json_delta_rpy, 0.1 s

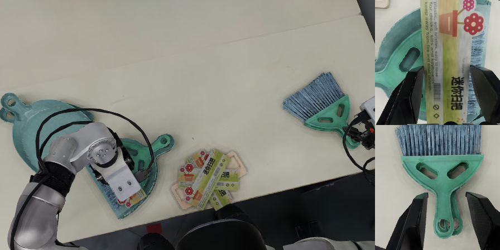R 237 -384 76, 57 20 -80, 32 -95 -1, 40. L 245 150 83, -25 -4 -97, -34 94 5, 47. Camera 88 38 937, 26 -6 -96, -23 -97 0

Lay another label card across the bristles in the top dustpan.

{"right": {"grip": 0.49}, "left": {"position": {"x": 0.6, "y": 2.6, "z": -4.6}, "grip": 0.49}}
